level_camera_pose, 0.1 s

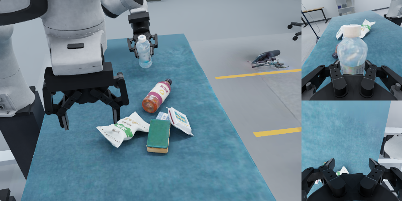R -116 342 364, -2 100 -2, -98 -2 -22, 85. L -27 530 989, 12 48 -87, -99 14 -6, 51. Camera 642, 0 62 78, 100 0 0
R471585341498600498402498478085 L493633497512548413401514494051

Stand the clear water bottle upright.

L497637498510527404400501490012
